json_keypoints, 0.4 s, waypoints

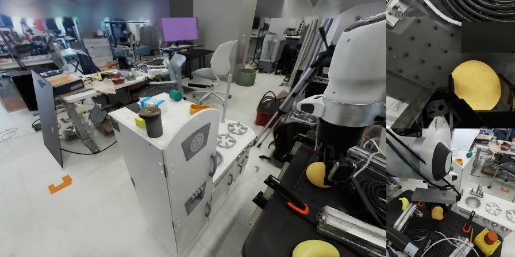R 262 20 34, -19 -9 -98, -44 90 0, 58. Camera 312 462 367, 59 -58 -57, -70 -71 0
{"arm": {"points": [285.0, 31.5, 151.2, 278.9, -14.7, 34.0, 244.8, 55.2, 34.1]}}

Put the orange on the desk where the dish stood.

{"arm": {"points": [284.3, 32.3, 151.8, 284.7, -26.6, 34.6, 237.9, 68.6, 34.6]}}
